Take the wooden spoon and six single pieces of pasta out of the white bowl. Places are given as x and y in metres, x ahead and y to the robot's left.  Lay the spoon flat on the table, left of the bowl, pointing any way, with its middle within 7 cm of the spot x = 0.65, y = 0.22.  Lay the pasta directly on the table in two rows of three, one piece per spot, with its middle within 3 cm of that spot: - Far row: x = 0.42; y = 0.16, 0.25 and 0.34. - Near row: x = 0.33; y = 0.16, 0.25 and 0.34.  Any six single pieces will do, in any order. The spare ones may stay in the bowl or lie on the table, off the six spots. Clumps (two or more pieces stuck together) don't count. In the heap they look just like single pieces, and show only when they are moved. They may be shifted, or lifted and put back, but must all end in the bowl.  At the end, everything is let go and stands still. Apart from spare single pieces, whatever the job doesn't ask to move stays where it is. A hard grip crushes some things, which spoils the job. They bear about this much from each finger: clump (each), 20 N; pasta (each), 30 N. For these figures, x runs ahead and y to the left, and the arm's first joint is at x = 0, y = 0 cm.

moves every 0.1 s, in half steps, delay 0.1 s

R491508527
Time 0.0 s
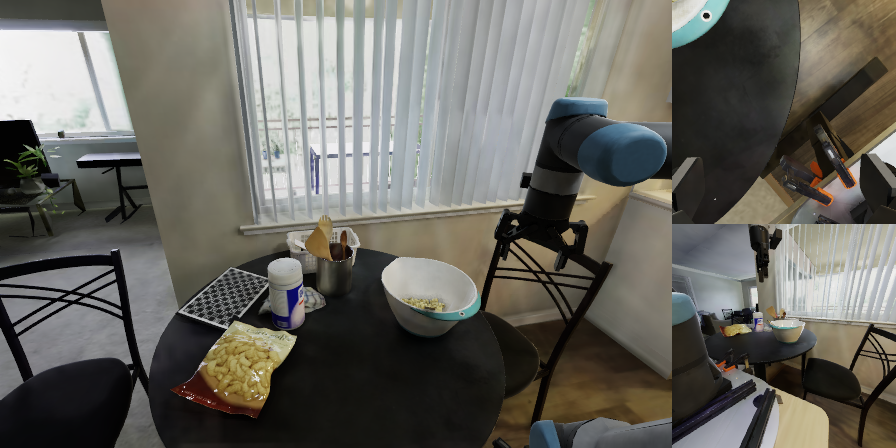C525 R599589389500600504591502459085

R484516553500498500500
R471530596497496500500
R464538619497494500500
R459544639497494500500
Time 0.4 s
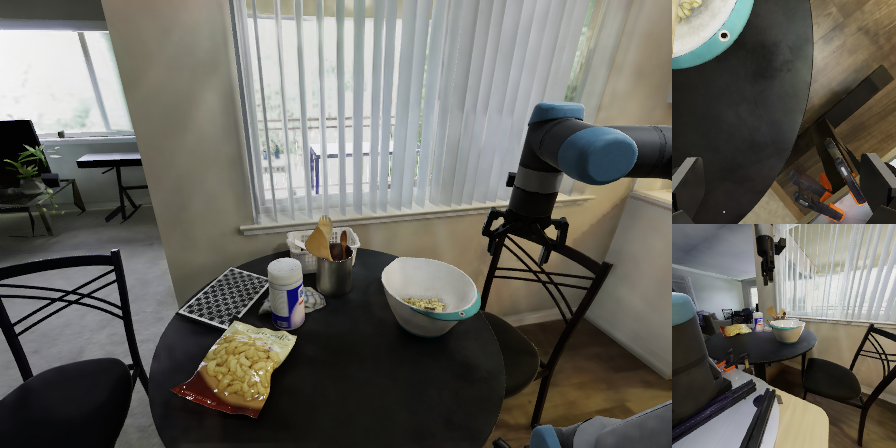C525 R595592401500600503592502461085

R457544638
R459544639497496500500
R457546638497494500500
R457546638496494499500
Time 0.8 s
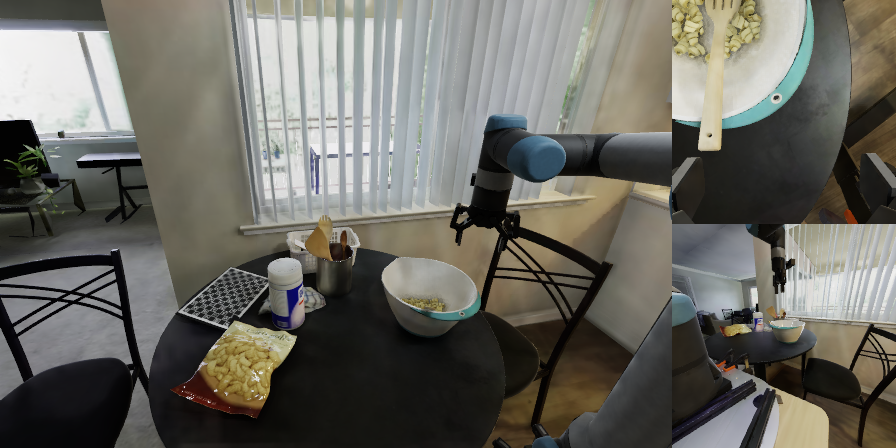C525 R588599424500600503593501463085

R456546636497494500500
R457544632497496500500
R461542627497494500500
R470534595
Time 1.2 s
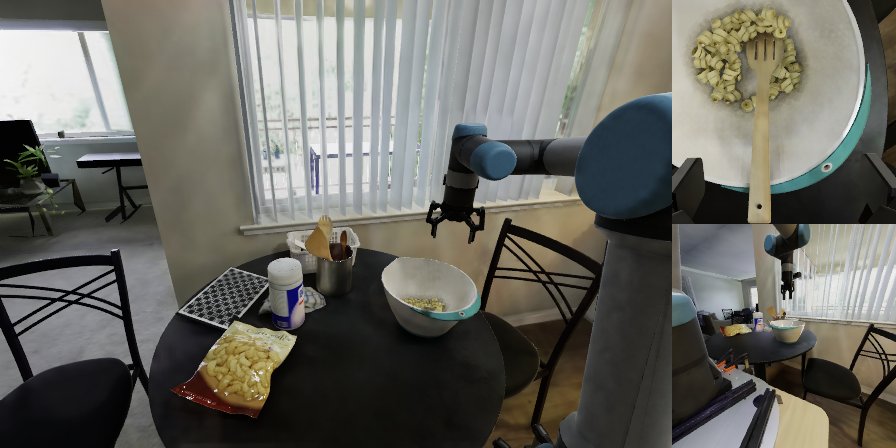C525 R580607452500600501594501467085

R479526567
R488514527
R493508510
R498504496
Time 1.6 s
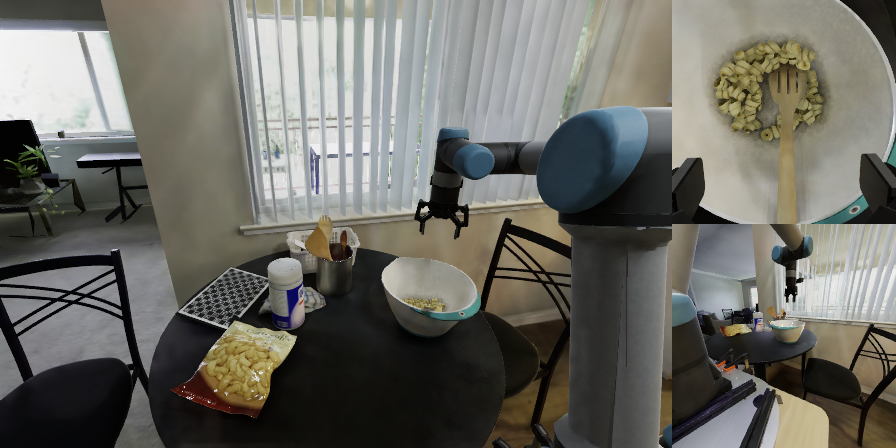C525 R577611464500600501595500468085

R498504496
R498504496
R500504497
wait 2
R497522489493500502460
R496544480489500503460
R492582465480500506460
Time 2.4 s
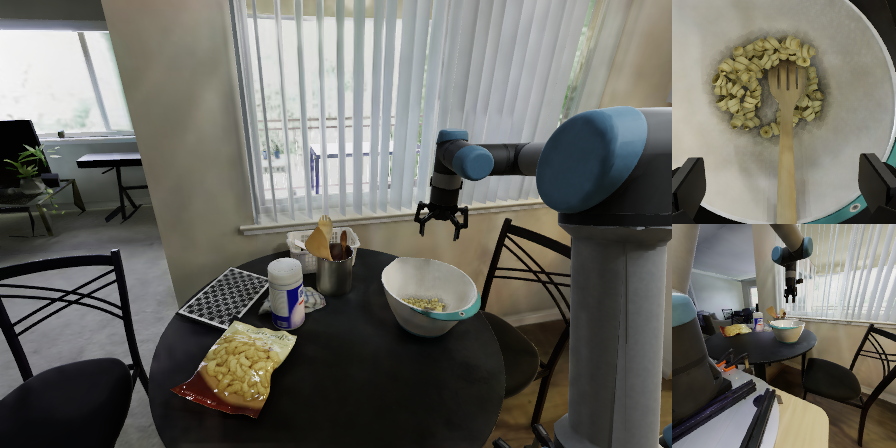C525 R576613463499600498595500468076

R490604458476502508474
R488620451471502511489
R490622449471504511500
R491618451471502511500
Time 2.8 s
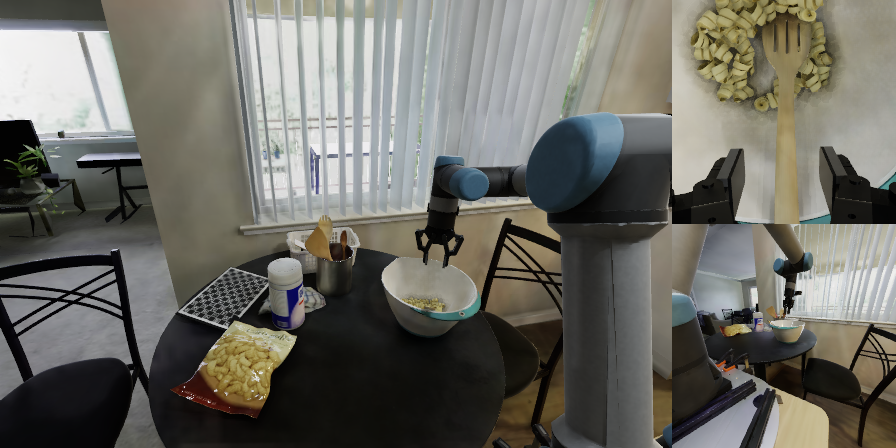C525 R574631455494598483594500467042

R490610455473502508500
R493582466480502506500
R496560475485502505500
R500530489492502503500
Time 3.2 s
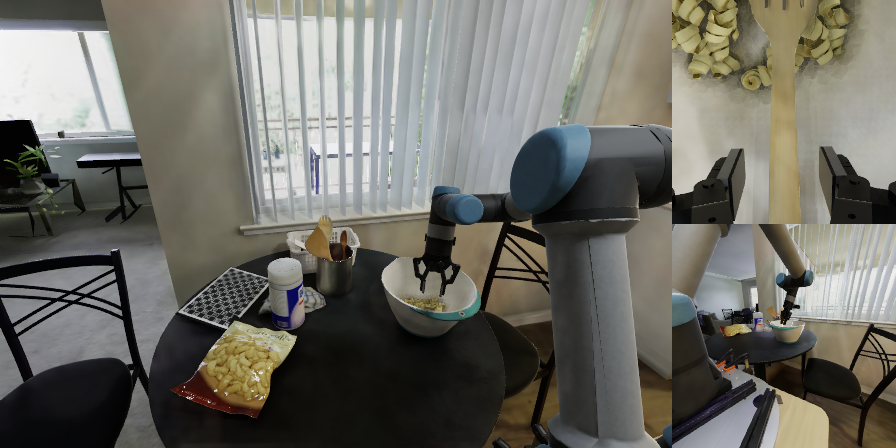C525 R572648448489595469594500466042

R501514496
hold
hold
R498522493
R497544486
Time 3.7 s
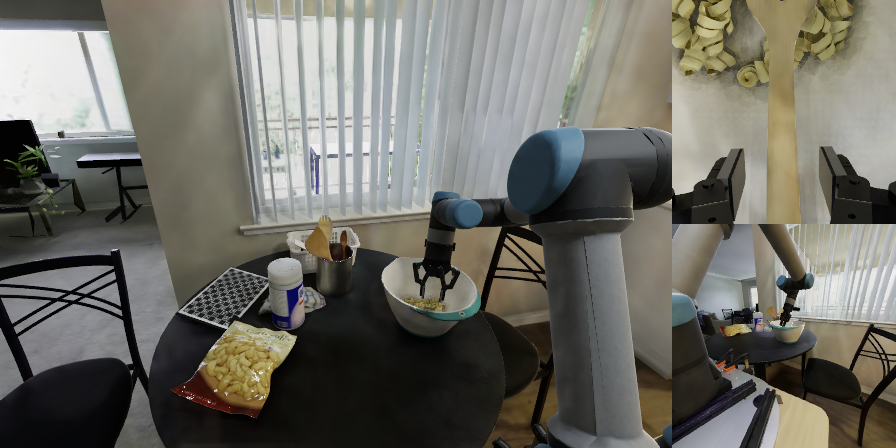C525 R572652446488593466594500466042

R495548485
R495540487
R495520493
R496510496
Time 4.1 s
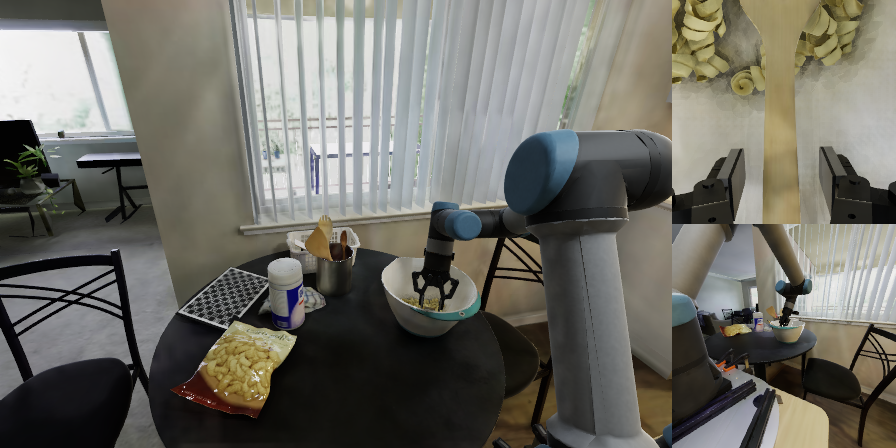C525 R571659444488593466594500465042

R499502499
hold
R499502499501500501466
R499500501501498501466
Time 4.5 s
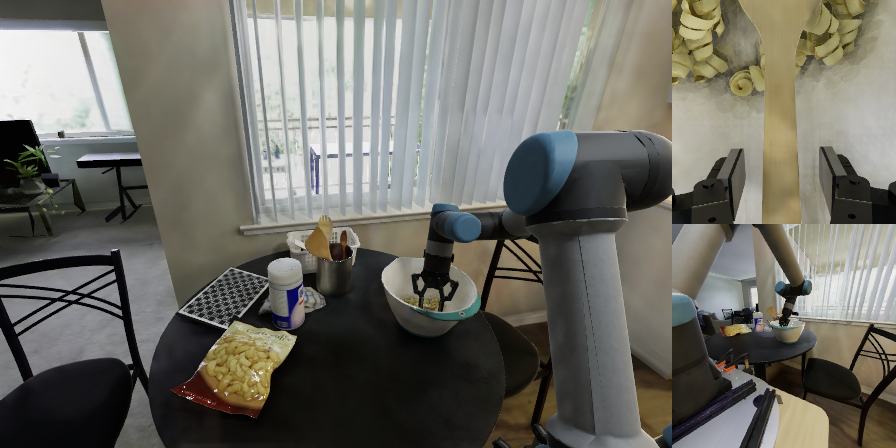C525 R571660443488593466594500465041

R500500500500498500468
R501498501500500500483
R500500500500500500489
R499500501500500500489
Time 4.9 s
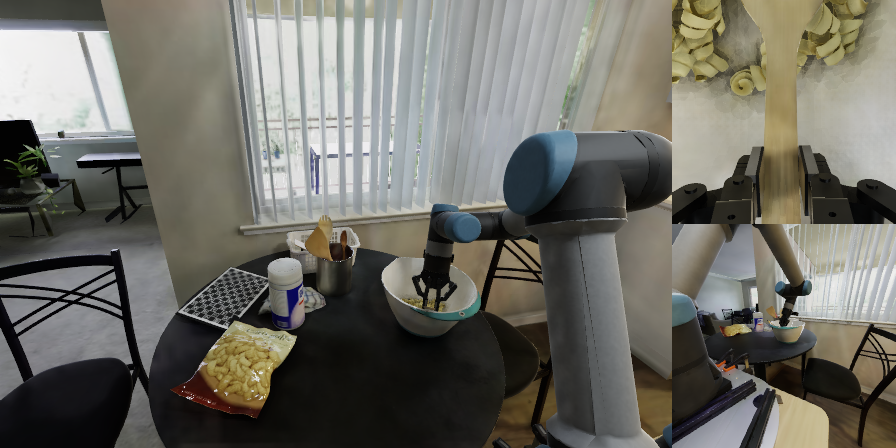C525 R571660443487593466594500466019

R497492494500500500489
R495484487
R492456476507500498490
R487434469514500494490
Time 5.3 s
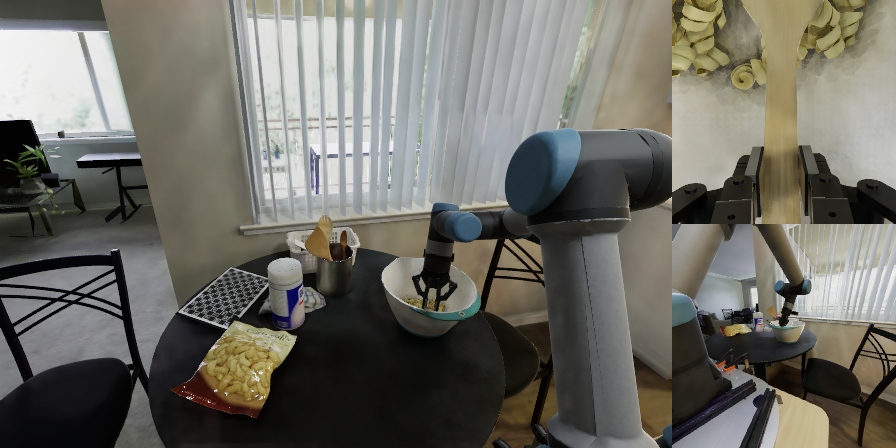C525 R571659442487593466594500466019

R489400479550500481490
R493380496582500470490
R454388509587496471490
R410414509567492478490
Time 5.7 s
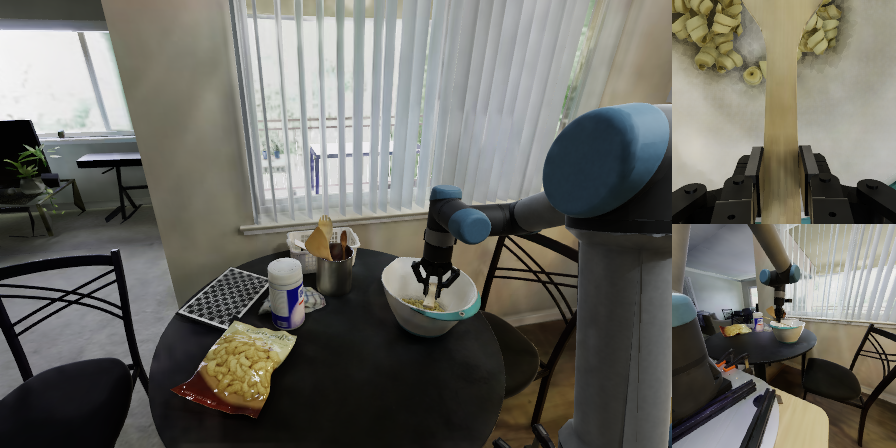C525 R569644439497600493594500466019

R366462507536488487490
R352488504520486494490
R343514505510486498490
R345522506510484498490
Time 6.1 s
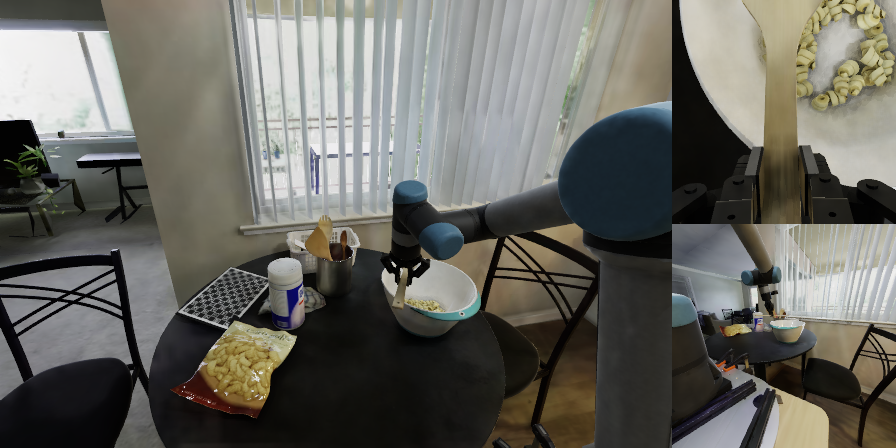C525 R549633440507597524596500472019

R362556505510486498490
R377586506508488497490
R418626503504494498490
R448642503
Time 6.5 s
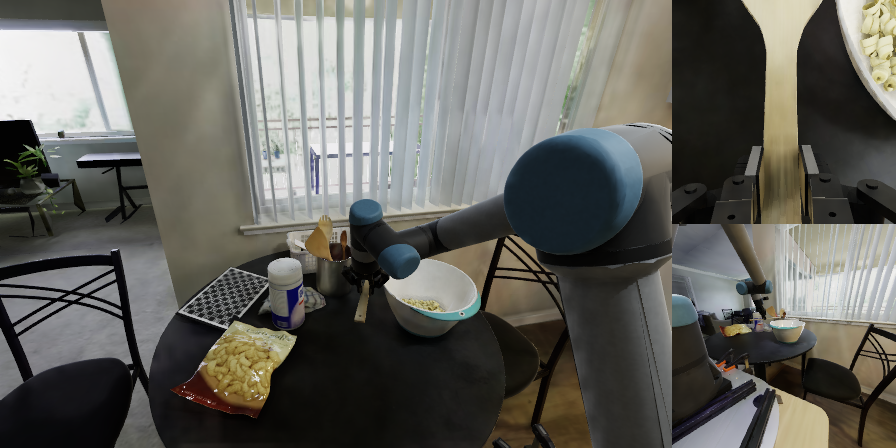C525 R520645441506595531598500482019

R482654502
R492654500
R500628497
R500600497
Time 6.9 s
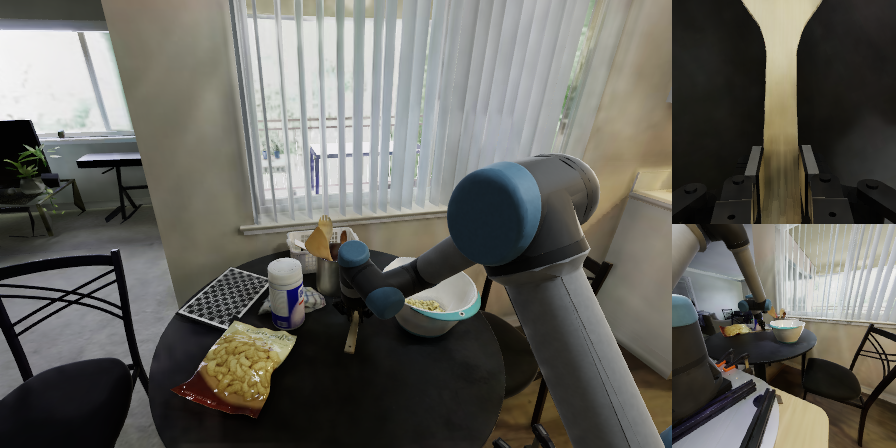C525 R516672442505595531598500482019

R501562499
R501544499
R501520499
R500510500
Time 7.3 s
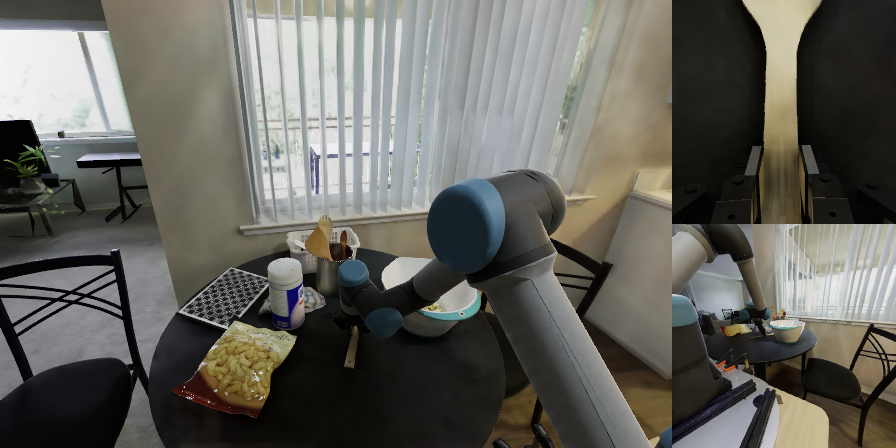C525 R516684442506595531598500482019

hold
hold
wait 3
R500498500500500500514
R500496500500500500510
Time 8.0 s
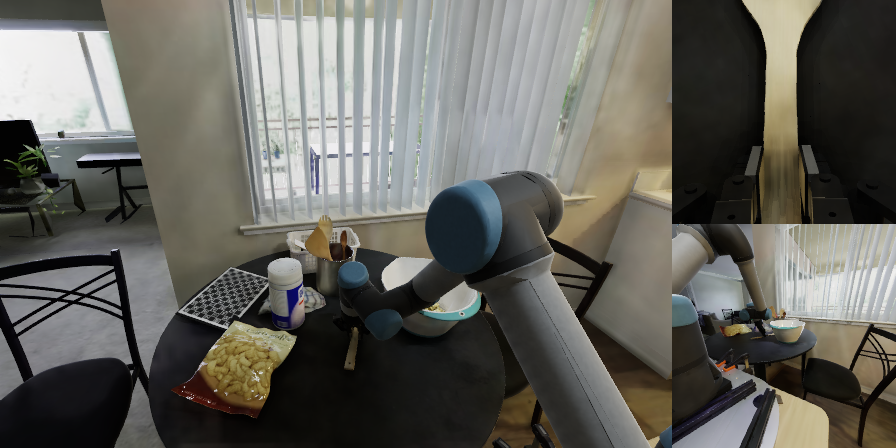C525 R516684442506595531598500482019

R500496500500500500510
R500496500
R500496500
R500496500
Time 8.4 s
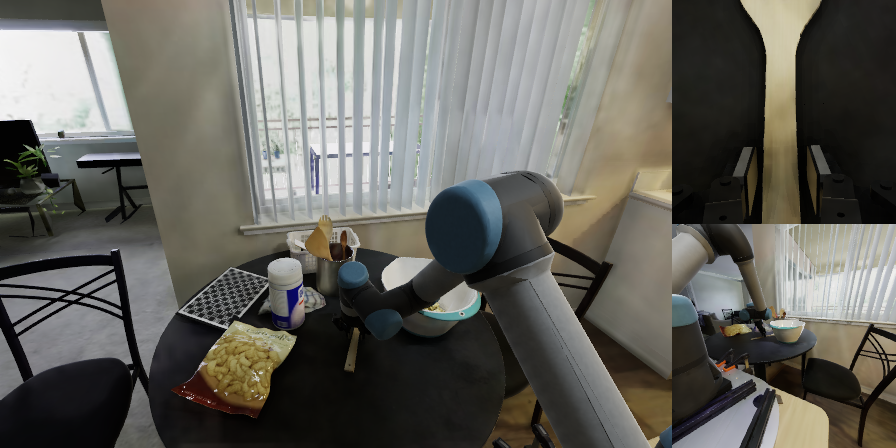C525 R516684442506595530598500482029

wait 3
R500470500500500500493
R500440500500500500493
R500394500493500502493
R500370497486500503500
R499348499473500505500
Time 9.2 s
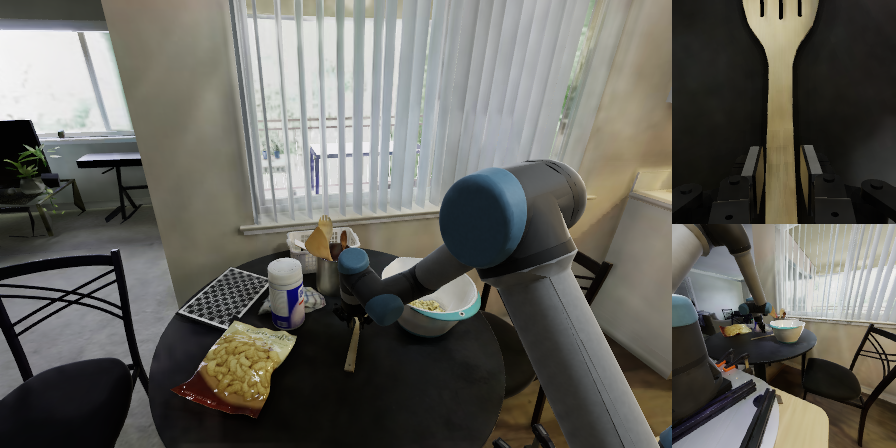C525 R516671441505596528598500482022

R500346500468500505500
R522352509463496507500
R544362514462494509500
R566404523475456504500
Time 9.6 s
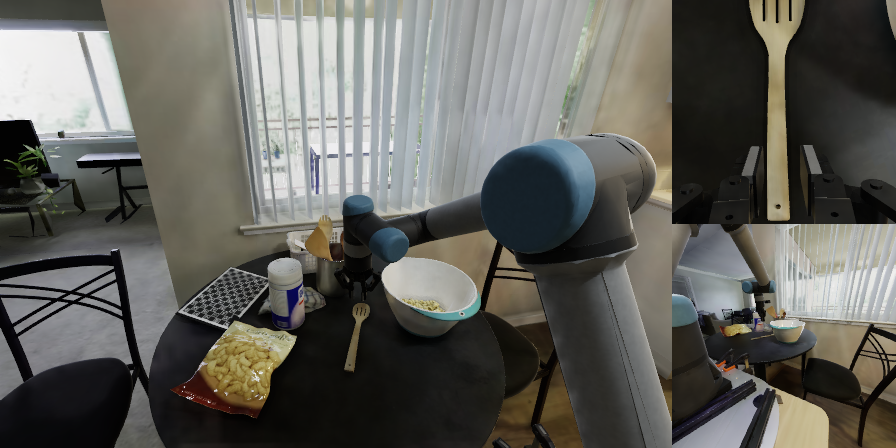C525 R518644441502600507599499483022

R572438526490420502500
R589476531501394501500
R602486534501394501500
R615496538500396500500
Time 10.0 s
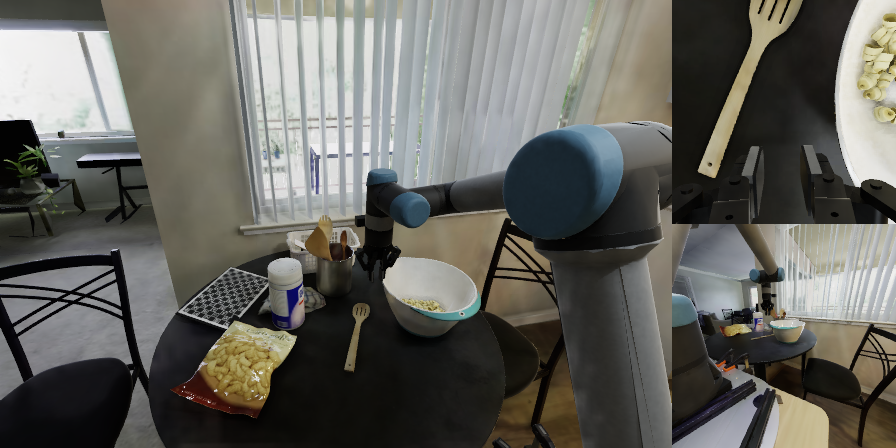C525 R532634446500600500595500532022

R618498538500394500500
R612504535500396500500
R606508533500394500500
R593534523496406513500
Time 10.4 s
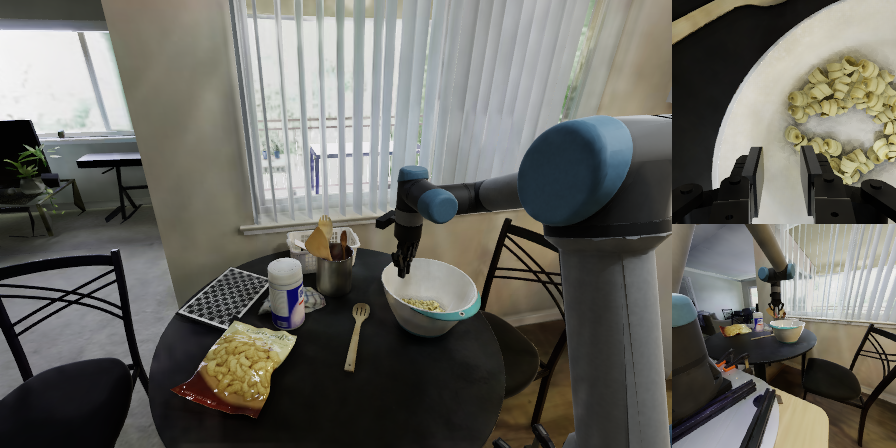C525 R553634452500600499553500585022

R584558515488418525500
R555604499476438541500
R535632489466450548500
R513648480461466548500
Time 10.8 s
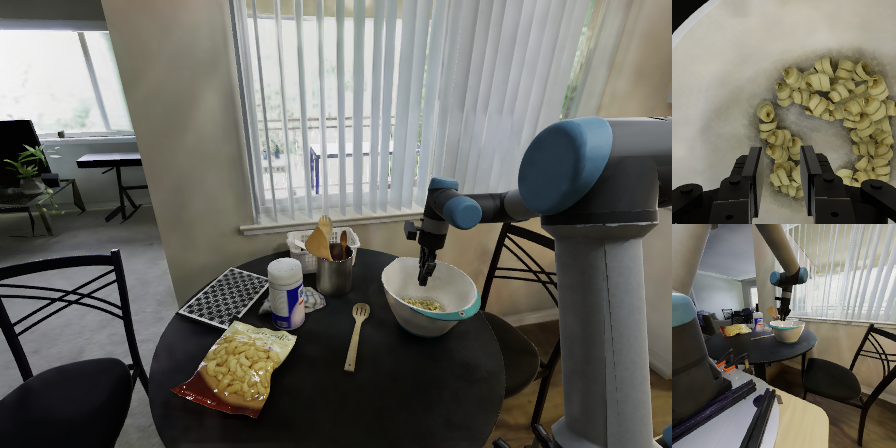C525 R566646454485598487505514599022

R503640479464476545500
R495608485473488532500
R494580489480496522500
R497538497489500509500
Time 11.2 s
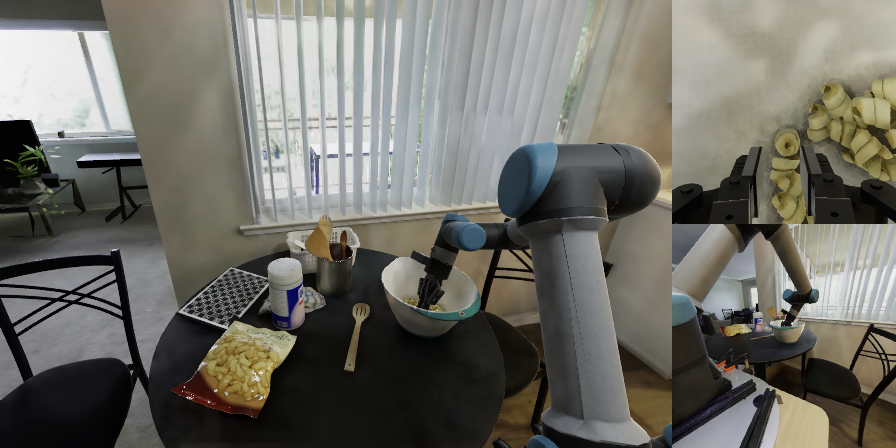C525 R567669450464586464485532593022

R500518500496500504500
R501502501
R501504501
hold
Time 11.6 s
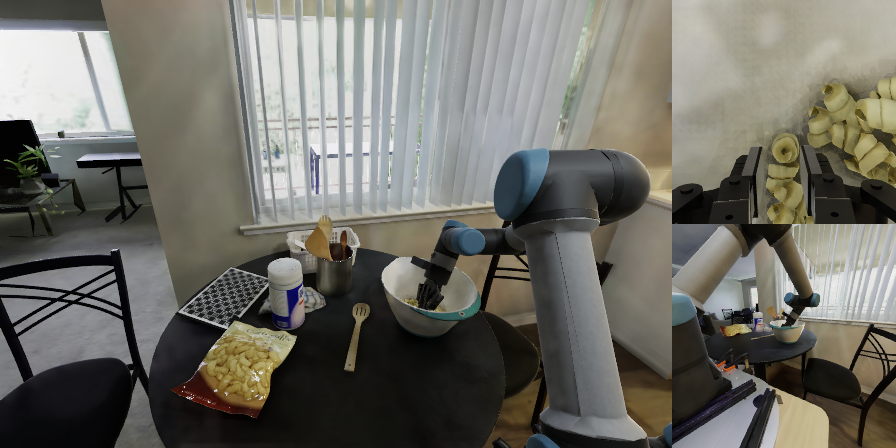C525 R566672450462584462484535592022

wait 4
R493522493
R485540486
R482544484
R485534484
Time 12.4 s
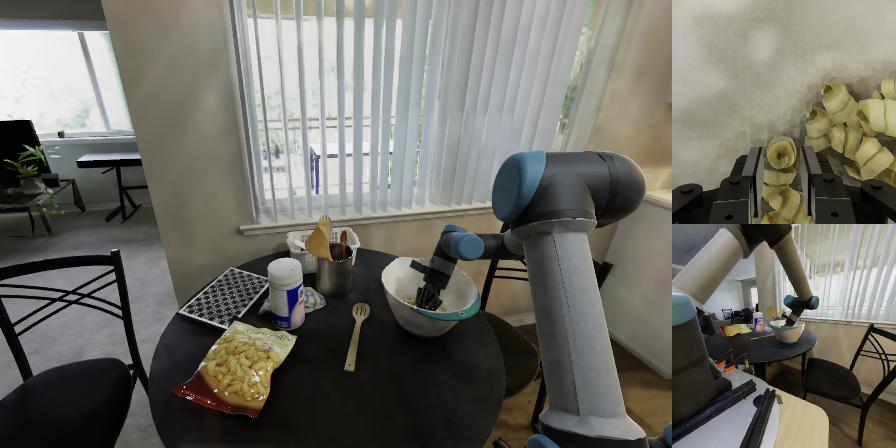C525 R565675449462584462484534592022

R491518489
R494508492
R497502497
R497502497
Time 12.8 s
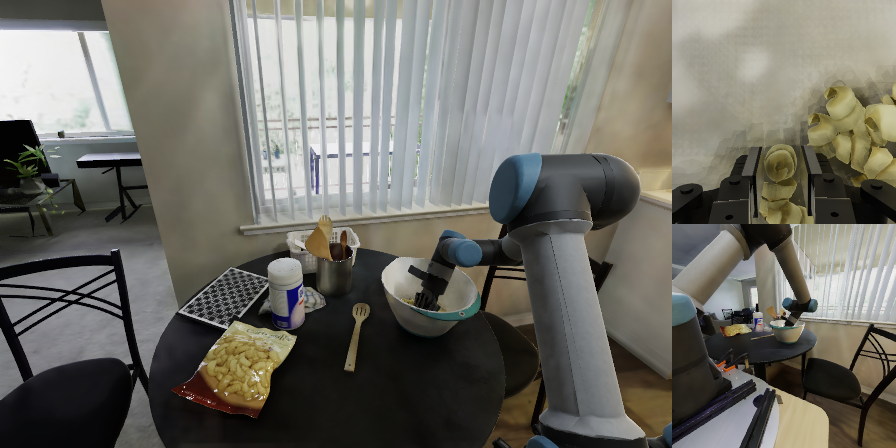C525 R564679448462584462484534593022

hold
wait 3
R499500499499500501492
R499500499499502499492
R500500500499500499493
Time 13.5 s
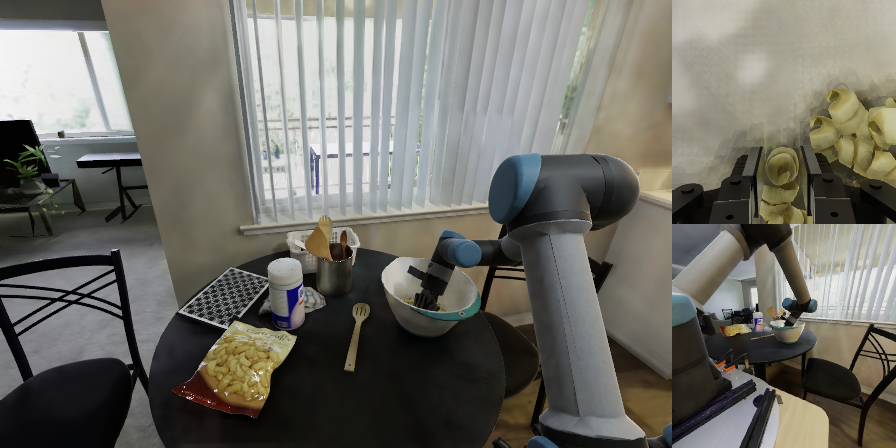C525 R563680447461584461484535592018

hold
hold
hold
hold
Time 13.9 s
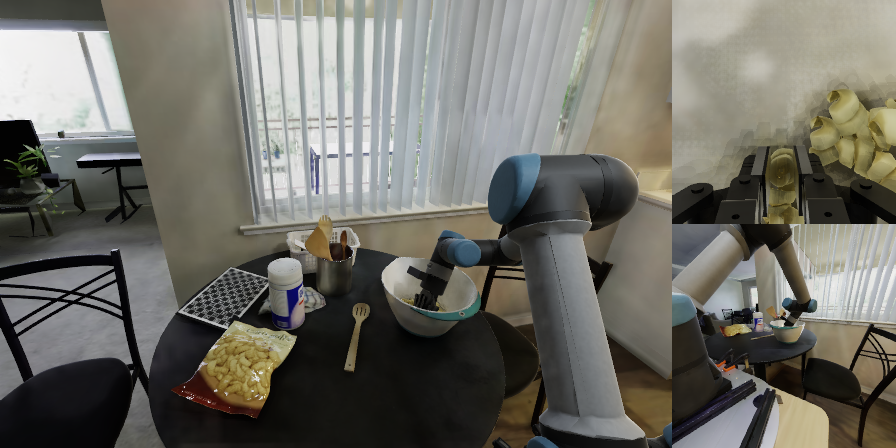C525 R563680447462584461484535592014

R501488501
R503476503
R514452502511500491500
R526436502520500481500
R541412500537500466500
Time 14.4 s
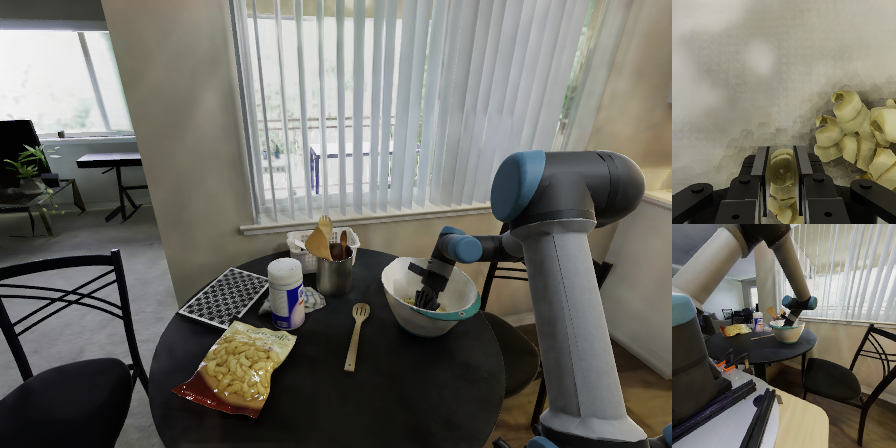C525 R565675447465586464485533593014

R548400498544500456500
R544408497542500460500
R532428497531500469500
R515462498516500485500
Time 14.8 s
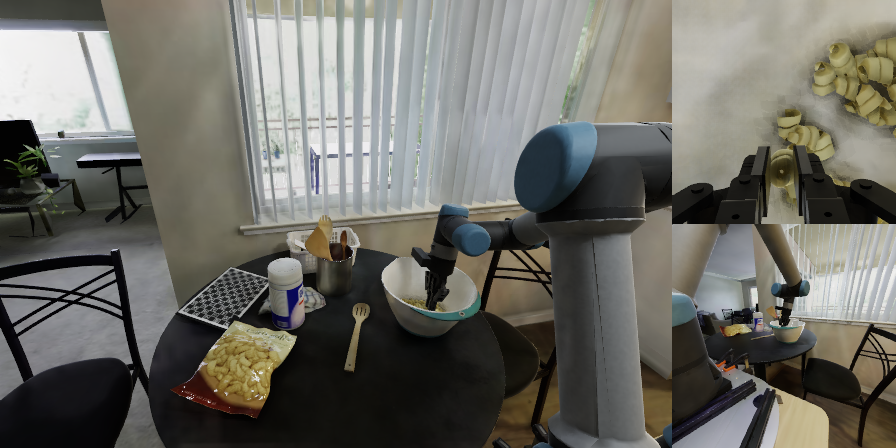C525 R573659447487598487491512599014

R507482498507500493500
hold
hold
hold
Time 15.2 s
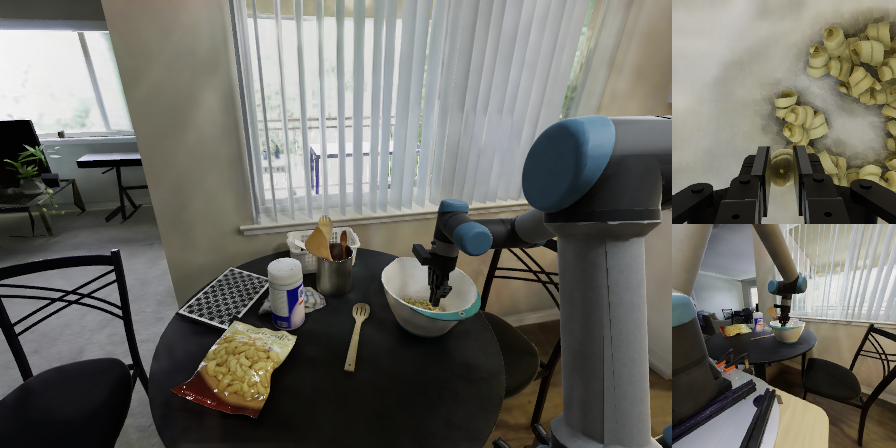C525 R574656447492599492491508599014

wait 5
R494472500504500496500
R490444502508500491500
R479398499512500490500
R473374497512498490500
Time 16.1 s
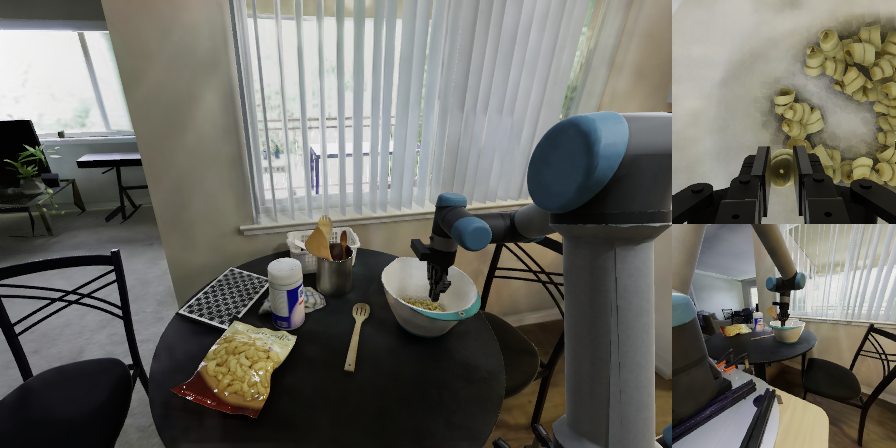C525 R573651446495600494491506599014

R449404452510496493500
R431454409504494496500
R417498377
R417506377500496500500
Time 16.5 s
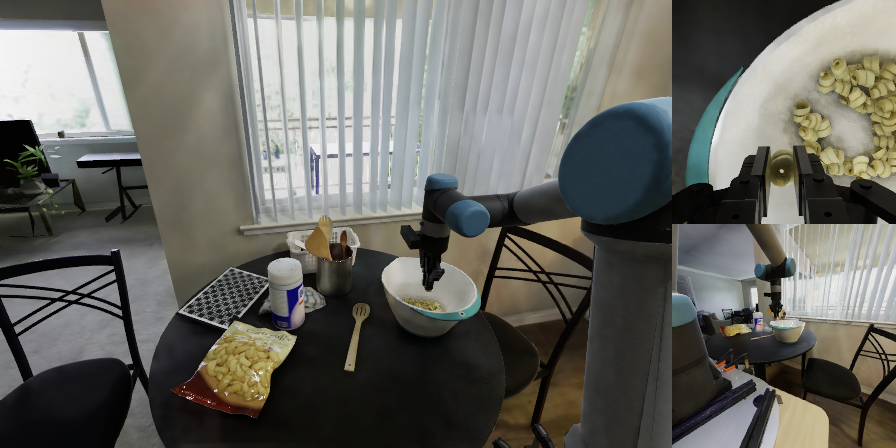C525 R565635439500600500489500599014

R416514376501496499500
R417514374501494499500
R417514374
R417514374500496500500
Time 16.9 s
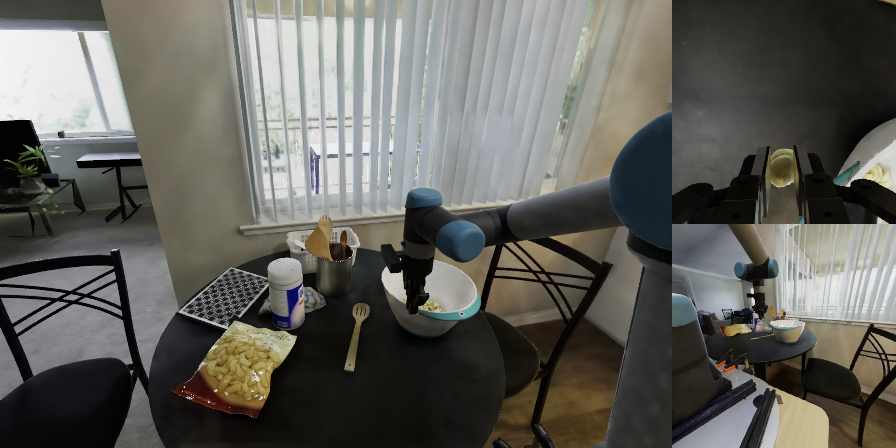C525 R548637412500600500486500599014

R417514374500496500500
R417514374500494500500
R419522376
R420530377500494500500
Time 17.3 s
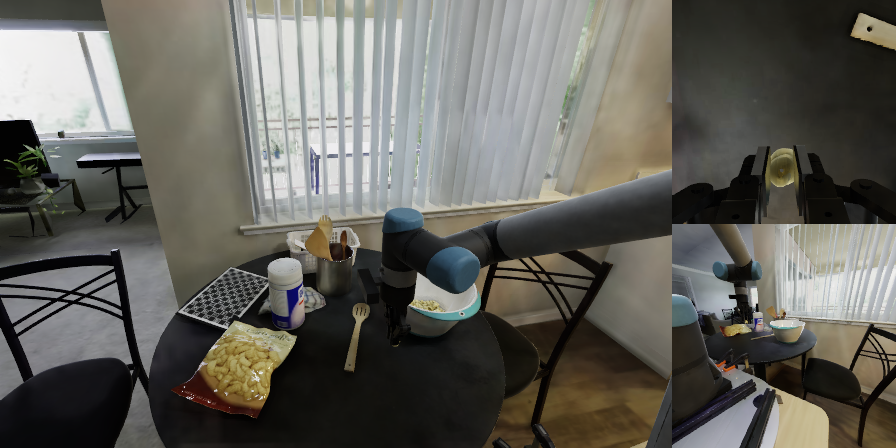C525 R534639392500600500484500599014

R432564391
R443594406499494501500
R459628432499494501500
R468640446499492499500
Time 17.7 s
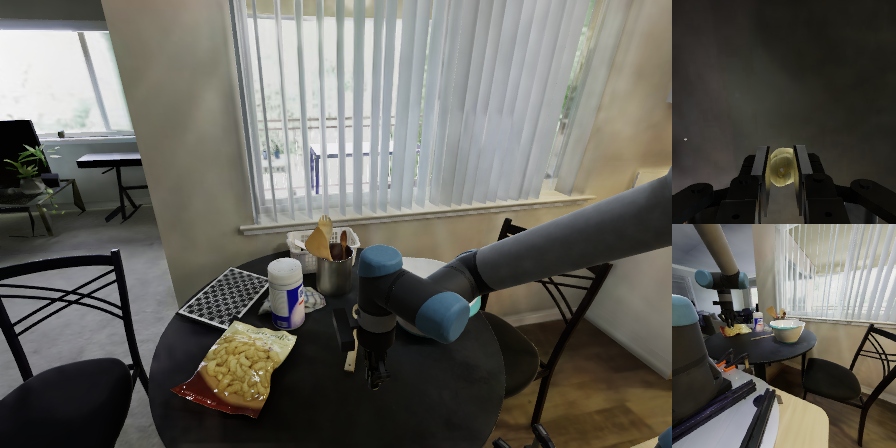C525 R520652370500600500480499598014

R482638467
R489630476
R498594490
R500566494
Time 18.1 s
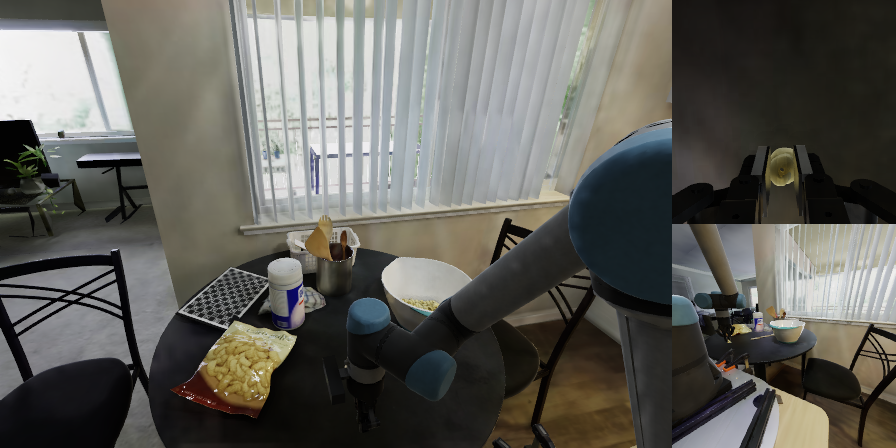C525 R516676364500600500477500597014

R501530499
R501516499
R501504499
R501504499
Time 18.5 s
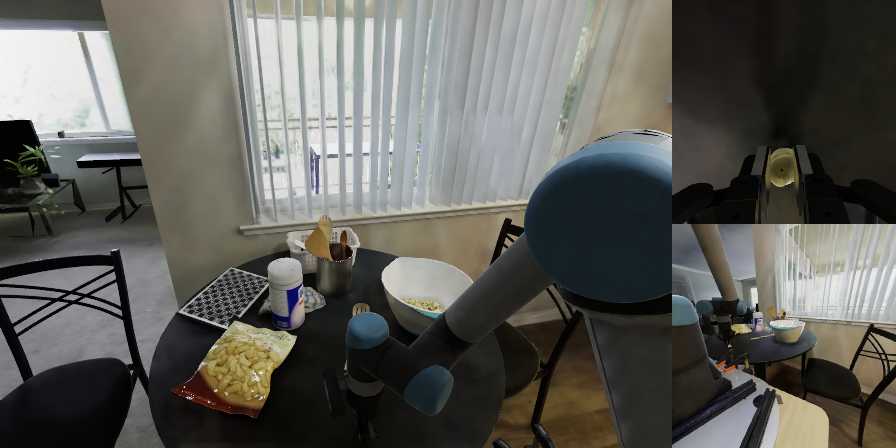C525 R516681364500600500477500597014

R501504499
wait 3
R500498500500500500508
R500496500500500500508
R500496500500500500507
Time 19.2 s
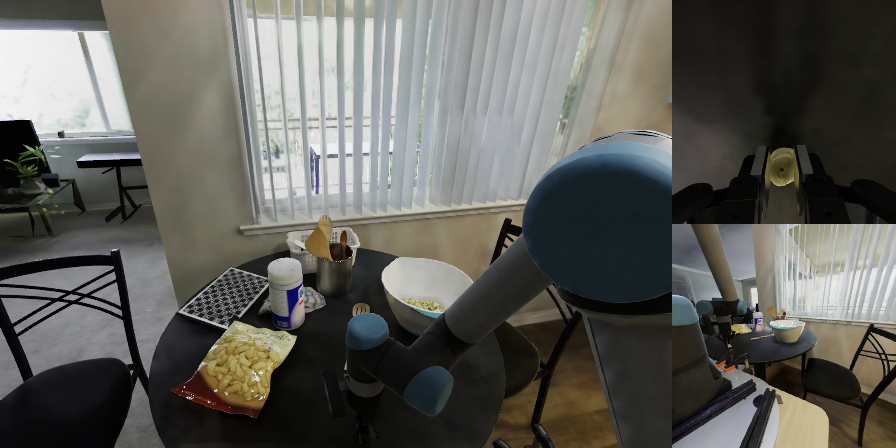C525 R517682363501600500477500597018

hold
hold
hold
R499468501
R499438501
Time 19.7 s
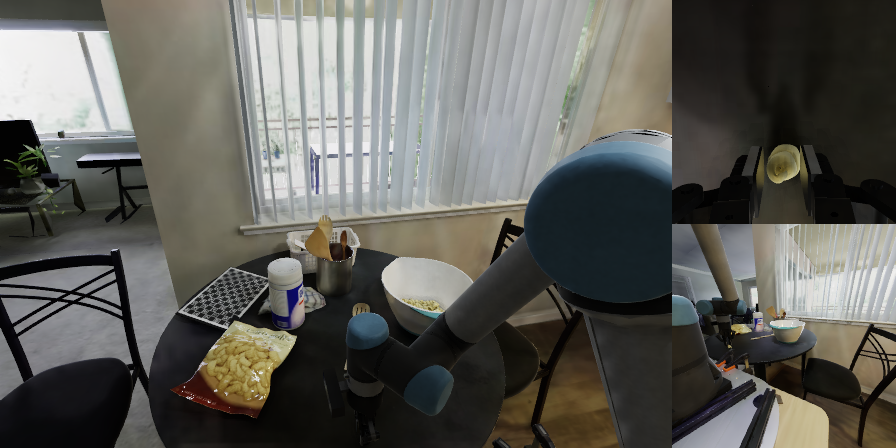C525 R517681363501600500477500597022

R505390513501498501500
R511366524
R522352544501494501500
R529356557
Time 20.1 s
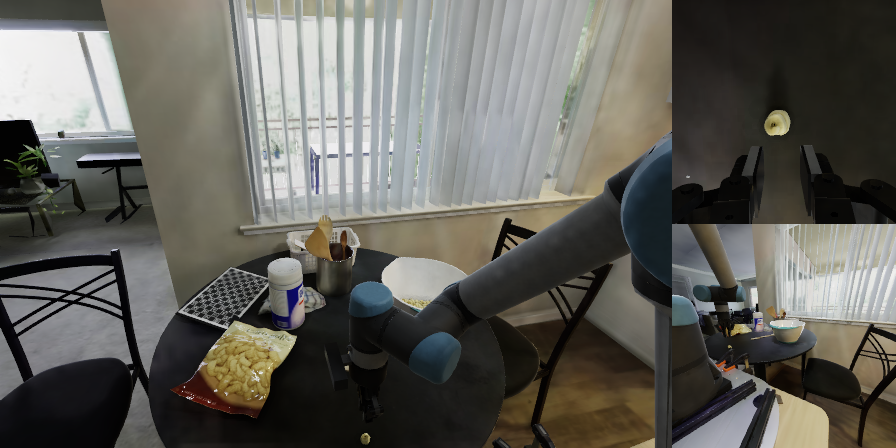C525 R518662366501600500476500597022

R546384589500494500500
R557408610500494500500
R570450630500494500500
R573470636501496501500
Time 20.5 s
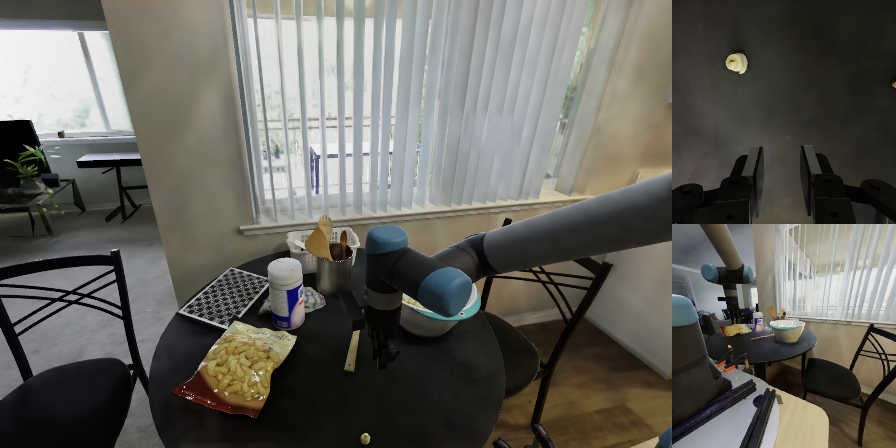C525 R527642382501600500472500596022

R576484641501496501500
R575484640
R576486639500496500500
R576488639500496500500
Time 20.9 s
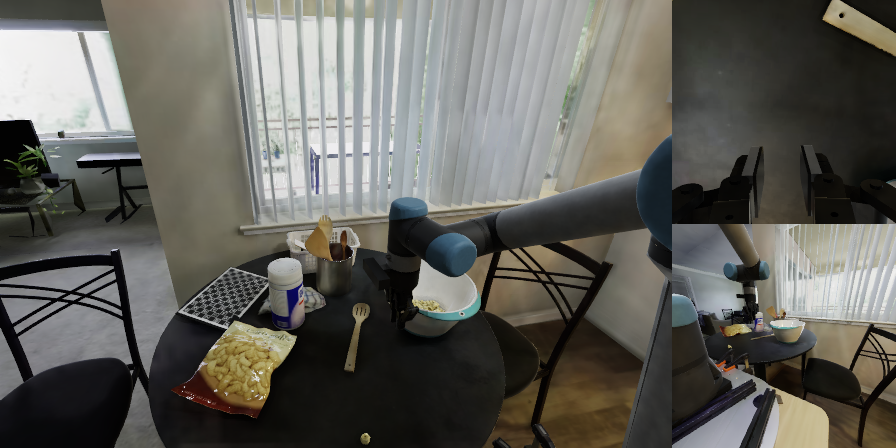C525 R541638407500600500470500595022

R576488639500494500500
R575488640
R576488639499496499500
R578490640497496500500
